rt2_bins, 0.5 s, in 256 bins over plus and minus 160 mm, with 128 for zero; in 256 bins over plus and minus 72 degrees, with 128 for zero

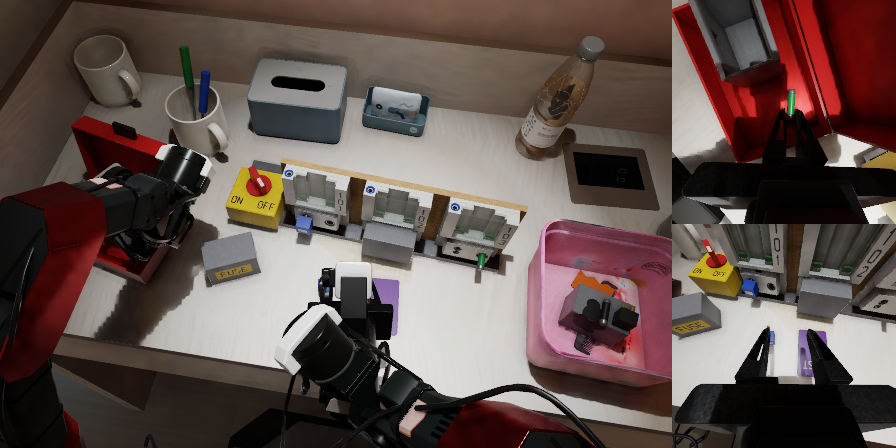R 313 29 67, 87 17 -47, 18 -98 -1, 45. L 360 352 16, 28 46 -84, 86 -51 0, 9. Camera 46 -7 692, 49 10 -86, 21 -98 0

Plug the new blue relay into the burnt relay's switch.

0 120 144 115 129 127 131 139 129 128 160 128 128 128 255
